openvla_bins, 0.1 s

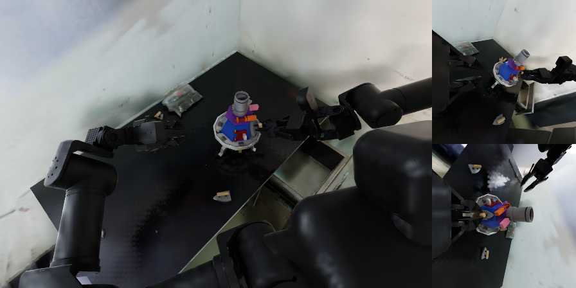R 157 -51 790, -78 5 62, 36 -78 51, 11. L -109 -35 726, 64 -9 76, 10 99 4, 21. Camera 767, 1 -56 -83

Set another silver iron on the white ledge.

128 128 128 128 128 128 0 128 128 128 128 128 128 61
